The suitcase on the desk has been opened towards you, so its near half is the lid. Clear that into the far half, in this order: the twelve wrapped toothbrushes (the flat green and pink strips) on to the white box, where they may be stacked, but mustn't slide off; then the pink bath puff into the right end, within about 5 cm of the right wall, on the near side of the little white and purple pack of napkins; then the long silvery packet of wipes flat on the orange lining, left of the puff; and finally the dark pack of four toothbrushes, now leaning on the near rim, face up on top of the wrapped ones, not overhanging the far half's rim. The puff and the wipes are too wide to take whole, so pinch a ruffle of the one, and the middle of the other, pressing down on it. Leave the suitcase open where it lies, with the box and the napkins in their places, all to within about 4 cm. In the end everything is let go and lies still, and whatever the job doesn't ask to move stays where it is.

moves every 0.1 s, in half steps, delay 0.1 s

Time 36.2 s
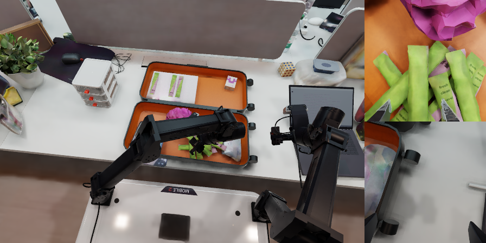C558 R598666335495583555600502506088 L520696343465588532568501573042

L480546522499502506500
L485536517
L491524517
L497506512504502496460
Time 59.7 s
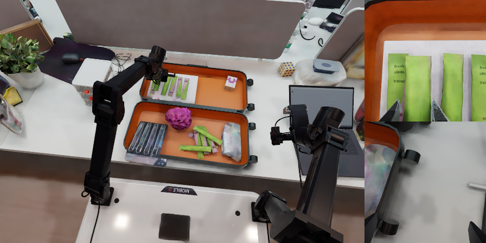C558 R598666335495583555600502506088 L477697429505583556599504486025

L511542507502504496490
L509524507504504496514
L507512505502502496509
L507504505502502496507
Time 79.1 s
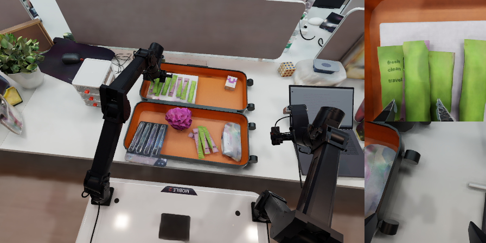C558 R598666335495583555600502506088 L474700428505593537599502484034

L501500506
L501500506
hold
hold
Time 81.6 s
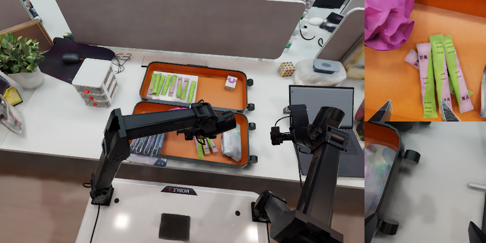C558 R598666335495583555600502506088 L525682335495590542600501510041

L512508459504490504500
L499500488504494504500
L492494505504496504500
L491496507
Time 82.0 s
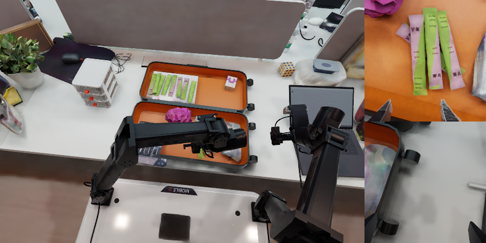C558 R598666335495583555600502506088 L527683332493590543599501513041

L492498505
L492498505
L494498503
hold
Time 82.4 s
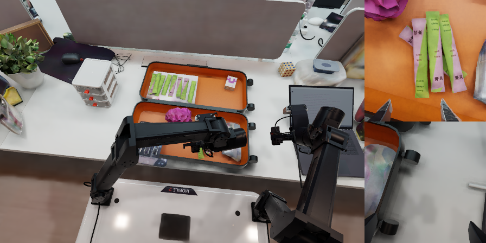C558 R598666335495583555600502506088 L526683332492590544599503514041

hold
hold
hold
L522532496495498507500
L543562492491494511500
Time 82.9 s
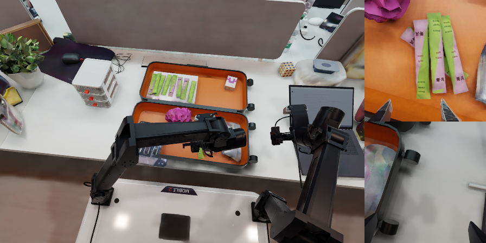C558 R598666335495583555600502506088 L528683333491589544599503514041

L542596494487492517490
L532602497485492517490
L511584509489494511494
L493566517492496505500
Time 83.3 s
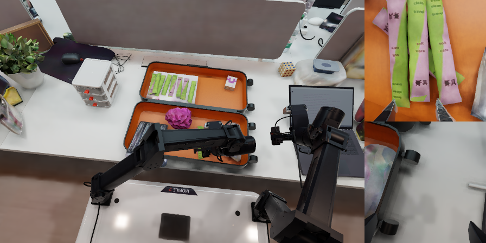C558 R598666335495583555600502506088 L533703334478590537597516519032

L491544517
L497536512
L502518504498502496467
L502506500498502496467
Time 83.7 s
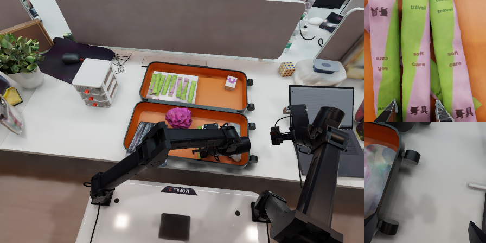C558 R598666335495583555600502506088 L532709336478590537597515519024

L500500498498502498476
L500500498498502498476
L500500498498500498476
L500480498
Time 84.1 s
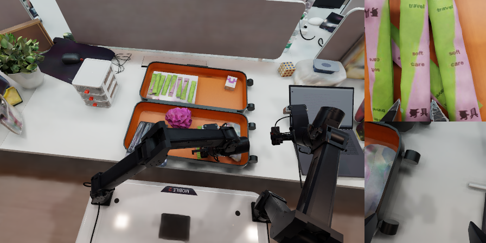C558 R598666335495583555600502506088 L532709336479591537597515519024

L500462498
L500438498
L498424498
L496446496
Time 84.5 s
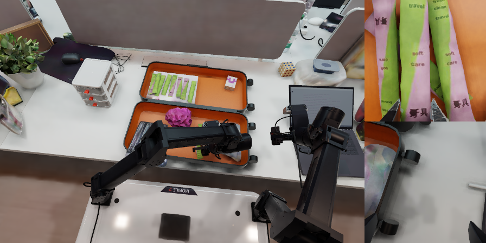C558 R598666335495583555600502506088 L533700336480591537597514519024

L493476495
L495496494
L500498496
L500498496
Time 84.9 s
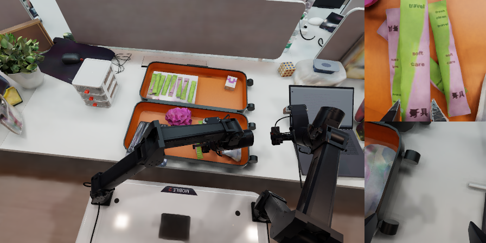C558 R598666335495583555600502506088 L533697336480591536597514519024

L500498496
hold
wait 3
L487482531500506498490
L476464564500510496490
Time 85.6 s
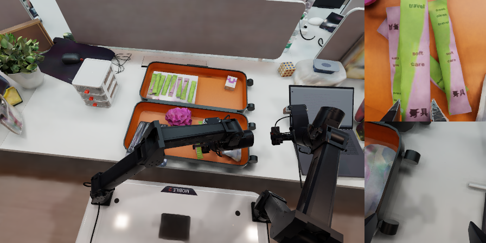C558 R598666335495583555600502506088 L531696338480591536598515516024

L465456603501512494490
L459460622501514494490
L457470624502518496490
L457472622501520494490
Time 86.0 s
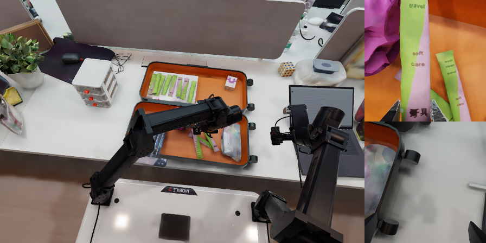C558 R598666335495583555600502506088 L523689358485592537599511511024

L459476622501522494490
L459476626501522494490
L461482626501522492490
L461488628501520494490
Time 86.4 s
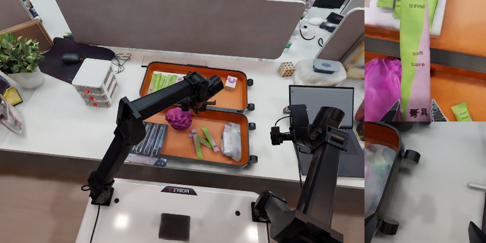C558 R598666335495583555600502506088 L513683384495592539600506500024

L459506626499520494490
L457514624500520496490
L468538597500518496490
L478562568500516496490
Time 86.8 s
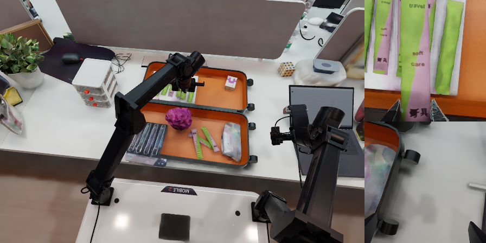C558 R598666335495583555600502506088 L504687404501593538600503491024

L499570534500512496490
L508566519504508496490
L511548511504504496490
L511528513506502495490
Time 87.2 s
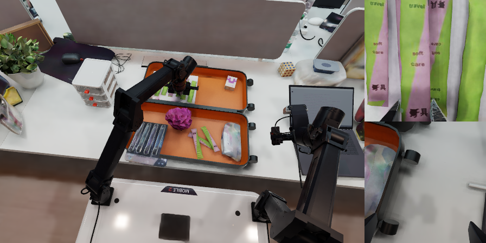C558 R598666335495583555600502506088 L504700406502593536599503487024

L509506513508500495514
L507502509506500497509
L505498510504500498507
L505498508
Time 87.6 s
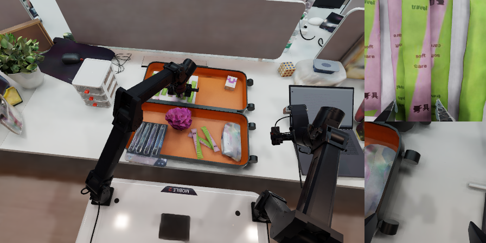C558 R598666335495583555600502506088 L504700407503593537599502487033

L505500508
L505500506
L505500506
L502502504
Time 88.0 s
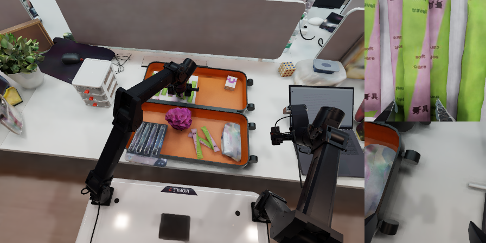C558 R598666335495583555600502506088 L504700407503592538599502487033

hold
hold
hold
hold
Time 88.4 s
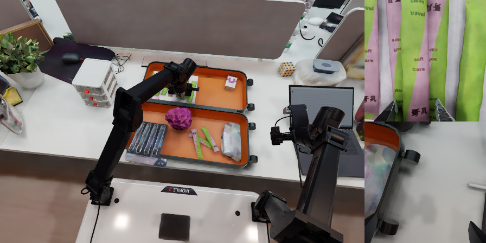C558 R598666335495583555600502506088 L505700407504592538599501487033

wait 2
L497464490
L496426482
L517416442502490498500
L538424404503480494500
L559454376503474494500
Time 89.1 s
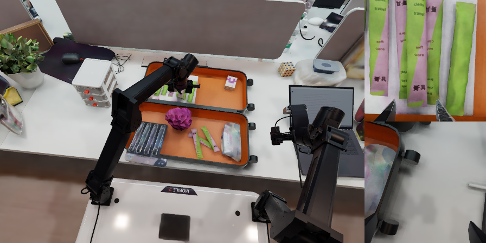C558 R598666335495583555600502506088 L508688399503592539600501490033

L563474372503470494500
L557482374505466493506
L555482377505464492506
L557484376505464492506
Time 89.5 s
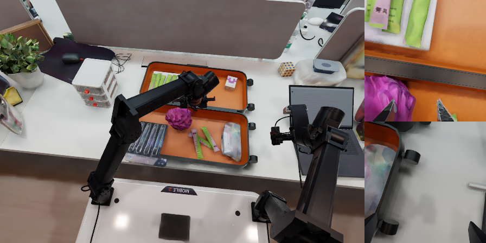C558 R598666335495583555600502506088 L523685371500591541600496509038

L555486377505462493500
L555490377505462493500
L553496377506464495500
L544500390506468497500
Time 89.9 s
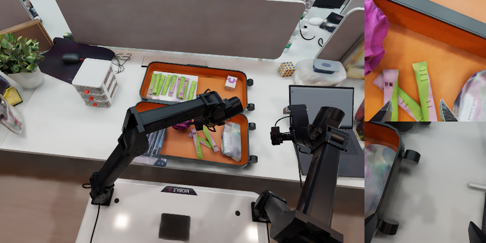C558 R598666335495583555600502506088 L535683350498590543596491525040

L536498404506470497500
L512498451504478500500
L493498487504488504500
L487496507504494504500
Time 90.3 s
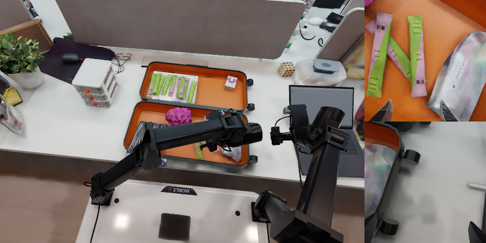C558 R598666335495583555600502506088 L540683337495590544593488536040

L491496509504496504500
L492496503
L492496501
L494498501
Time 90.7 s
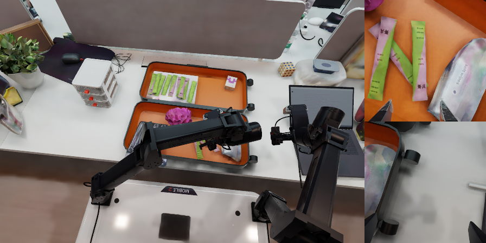C558 R598666335495583555600502506088 L539683338493589545592489537040

hold
hold
hold
hold
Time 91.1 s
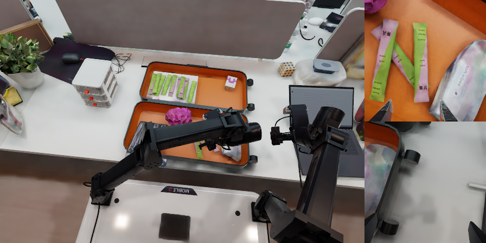C558 R598666335495583555600502506088 L539683338492589545592489537040

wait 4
L498534524499500508500
L496568549499500514500
L490598569498500520500
L489604575498500522500
L489588559499502514500
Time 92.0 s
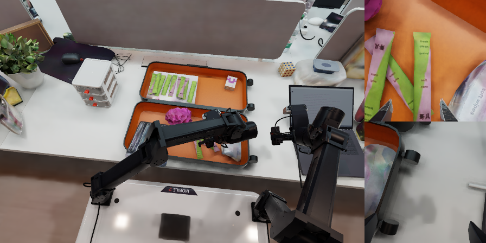C558 R598666335495583555600502506088 L537699349481588544592500539040

L490572541501504506500
L496546528
L502526526
L503512516500500496460
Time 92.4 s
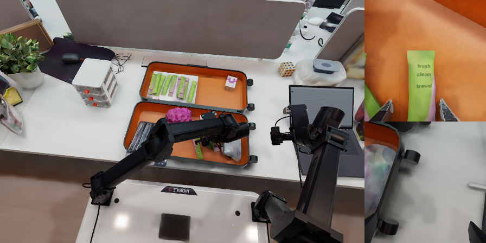C558 R598666335495583555600502506088 L536709355479587545593502537033

L503510508498500498460
L498510502496500500474
L496510500496500500475
L498510498496500500475
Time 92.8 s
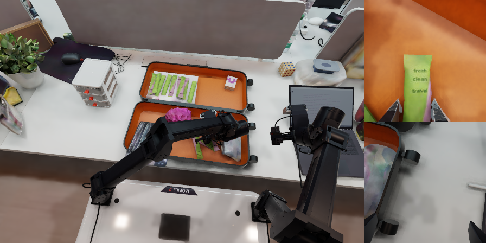C558 R598666335495583555600502506088 L536709356480587546593502538026

L498510498496500500475
L498490496
L498470496
L500444498
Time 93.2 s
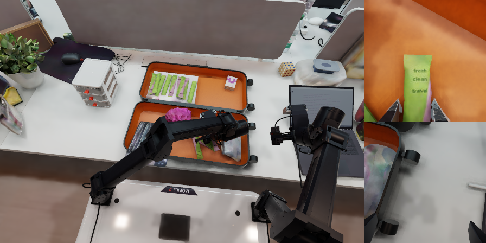C558 R598666335495583555600502506088 L535707356480588544592502538026

L502422500
L498446498
L494478497
L498494498
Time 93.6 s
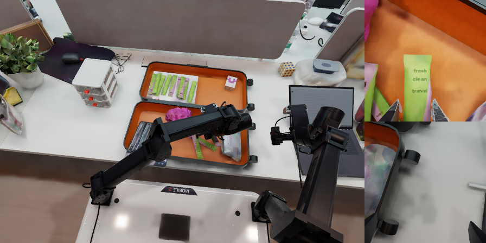C558 R598666335495583555600502506088 L535700356479588543592503538026

L502492500
L502492500
L504492502
L502492502
L500494502
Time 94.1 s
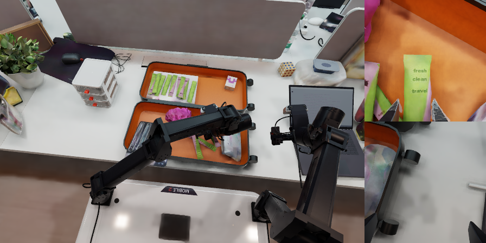C558 R598666335495583555600502506088 L535699355480588543593503538026

L500496502
L500494502
L500494502
hold
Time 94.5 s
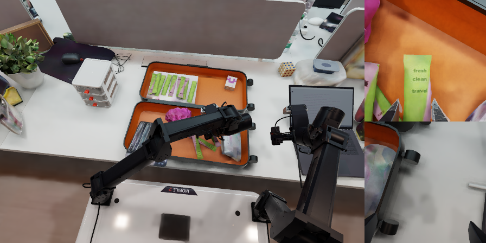C558 R598666335495583555600502506088 L535699356480587544593503538026

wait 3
L485482531500508500490
L467466563502516502490
L453458603506520497490
L447462623508524497490
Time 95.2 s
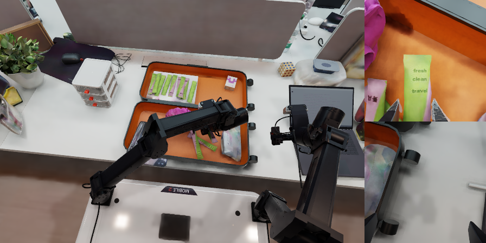C558 R598666335495583555600502506088 L529694365482587546595503531026

L449470627506528499490
L451474625506530499490
L452478619504532500490
L452480621504532498490
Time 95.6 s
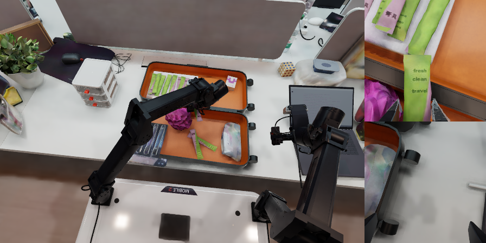C558 R598666335495583555600502506088 L517689388488585551598503517026

L451482623506532497490
L451484623506532497490
L453486625506532497490
L455496624506532497490
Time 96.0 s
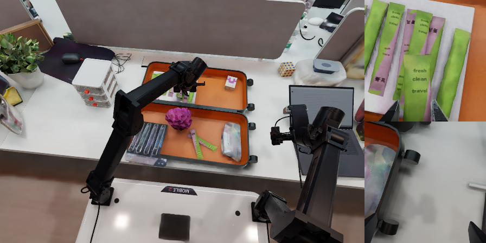C558 R598666335495583555600502506088 L506685412498583555600502501026

L463528600504530500490
L473544581504526500490
L498554544504518498490
L510562519502510496490
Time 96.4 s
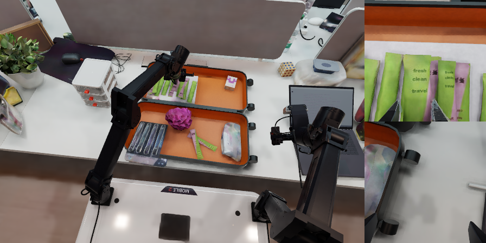C558 R598666335495583555600502506088 L497695426503583555599504488026

L517550507501506494490
L515532511503504494490
L513512511505504493514
L511504509504504496509
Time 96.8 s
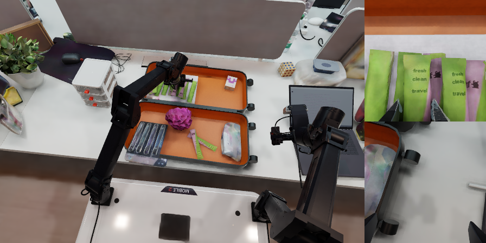C558 R598666335495583555600502506088 L498700427505583556599503487026

L508500505502504496507
L508502503
L508502503
L508502503
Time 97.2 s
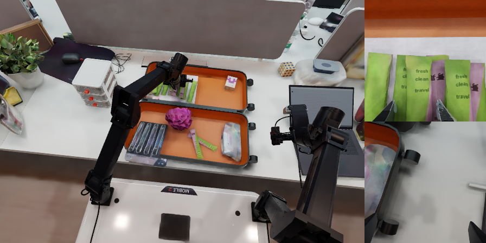C558 R598666335495583555600502506088 L498700427505582556599503486034

L504502504
L502502502
hold
hold
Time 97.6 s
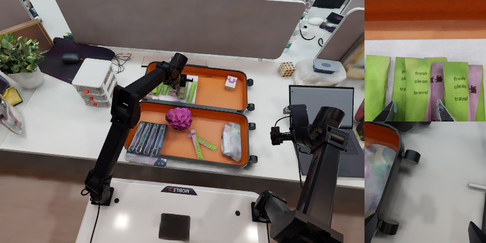C558 R598666335495583555600502506088 L499700428506582557599502486034

hold
hold
L499466492
L498430482
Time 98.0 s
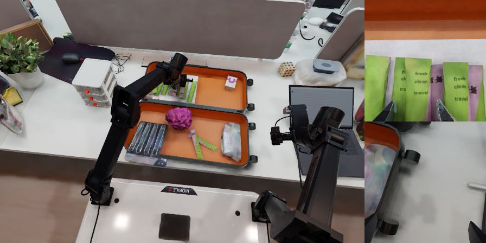C558 R598666335495583555600502506088 L499699426507583555599502485034

L509416445498494500500
L518418414500488498500
L532448385496486500500
L533470375494484501500
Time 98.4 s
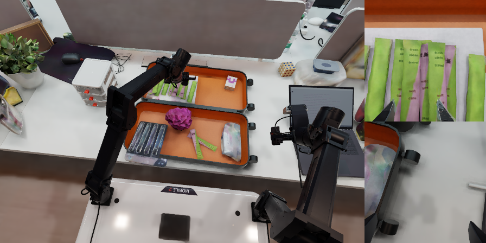C558 R598666335495583555600502506088 L504686409505584554599501488034

L529480373496480500500
L527480373496478500500
L529480375498478500505
L527482375496478502505
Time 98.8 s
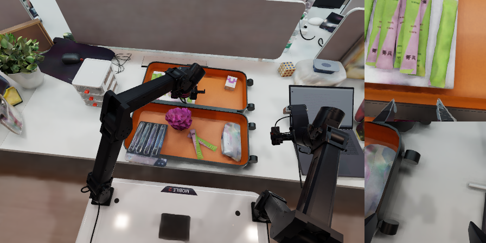C558 R598666335495583555600502506088 L510684387501586551600501496035

L527486373496478502500
L523488371496478502500
L523490371496478502500
L523492373496478502500
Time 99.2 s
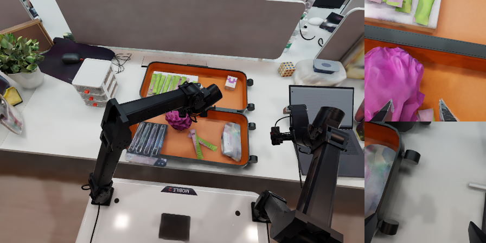C558 R598666335495583555600502506088 L519682359495589546600501507038

L525494375498478502500
L525498377498478502500
L521510392498480504505
L514514408498482504505
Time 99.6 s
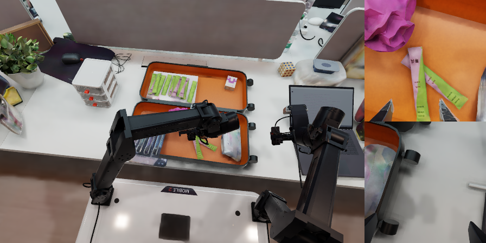C558 R598666335495583555600502506088 L525682338492590543599502515040

L502510454500488504500
L495504486502492502500
L492498505504496502500
L493498507
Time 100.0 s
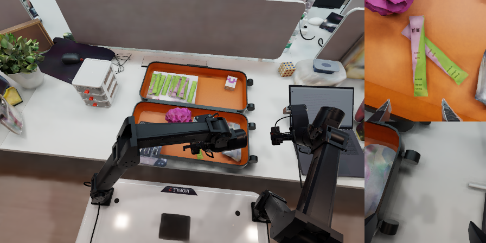C558 R598666335495583555600502506088 L525683331489590542598502520043

L494496505
L494496505
L494496505
L496498502
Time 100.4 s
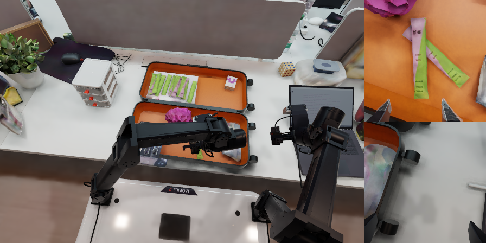C558 R598666335495583555600502506088 L525683332489590543598502521043

hold
hold
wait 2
L492532519510498497500
L483566540519498492500
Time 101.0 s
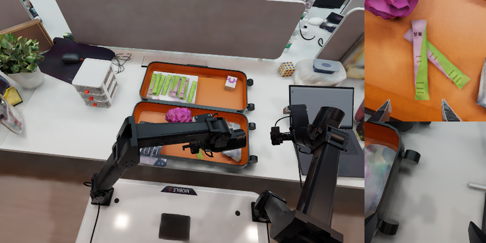C558 R598666335495583555600502506088 L523687333488588546598503521043

L487588559529498485500
L494590569532500481500
L504572564523500484500
L513554555511502489500
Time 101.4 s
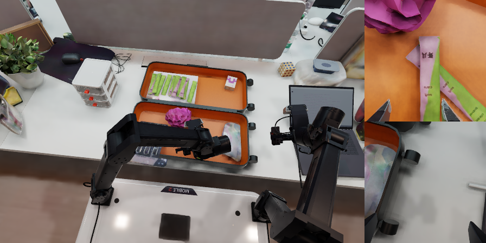C558 R598666335495583555600502506088 L519703344493581558597492522043

L514538543505502493500
L507538530
L503522516500502500460
L505512508500502500460
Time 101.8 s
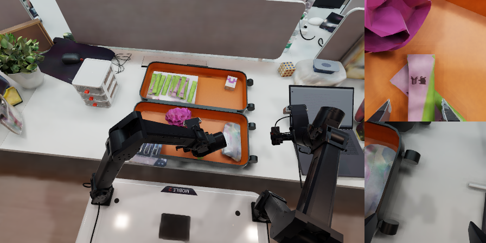C558 R598666335495583555600502506088 L520707349495580560597490522028

L502508502498502502470
L500508500498502502475
L500508500498502502475
L500508500498500502475
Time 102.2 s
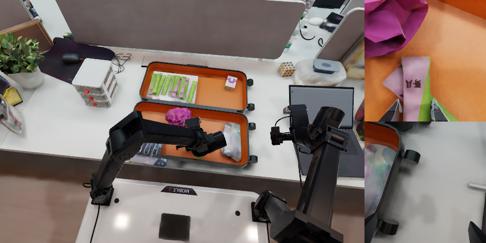C558 R598666335495583555600502506088 L520707349495580560597490521026

L500488500
L500470500
L500444500
L502424500
